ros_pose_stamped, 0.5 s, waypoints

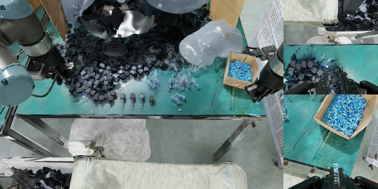R 342 -326 84, 0 0 -100, 26 -97 0, 11. L 375 316 140, 2 1 -100, 0 100 1, 28. Camera -1 -10 716, 49 9 -87, 5 -100 -7
right_pose: {position: {x: 0.3425, y: -0.3264, z: 0.0843}, orientation: {x: 0.991, y: 0.130, z: 0.002, w: 0.000}}
right_gripper: {position: 0.0109}
left_pose: {position: {x: 0.3752, y: 0.3159, z: 0.1396}, orientation: {x: 0.002, y: 1.000, z: 0.007, w: 0.008}}
left_gripper: {position: 0.0279}

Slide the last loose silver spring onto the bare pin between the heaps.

right_pose: {position: {x: 0.3442, y: -0.3222, z: 0.0846}, orientation: {x: 0.992, y: 0.126, z: 0.001, w: 0.000}}
right_gripper: {position: 0.0003}
left_pose: {position: {x: 0.3706, y: 0.3237, z: 0.1424}, orientation: {x: 0.001, y: 1.000, z: 0.001, w: -0.001}}
left_gripper: {position: 0.0282}
